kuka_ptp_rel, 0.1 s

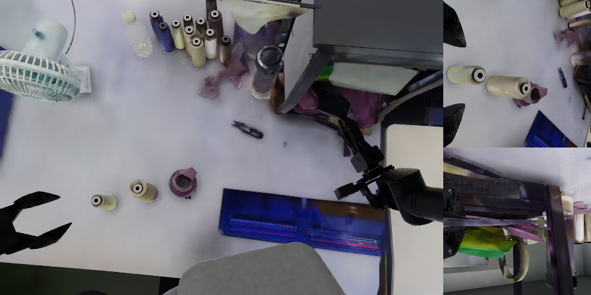R joints 94 -134 -21 -83 -13 2 -69, 529 -297 82, 88 47 -9, 8 4 100, 9. L joints 53 26 62 -121 18 10 -87, 195 430 182, 44 -63 -64, -82 -57 0, 69. Camera 182 38 980, 25 2 -97, 8 -100 0

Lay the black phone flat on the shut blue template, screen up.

R: PTP_REL {A1 -0.33, A2 0.64, A3 0.55, A4 -1.03, A5 0.45, A6 0.46, A7 -0.49}
R: GRIP(0.0)
L: GRIP(70.1)
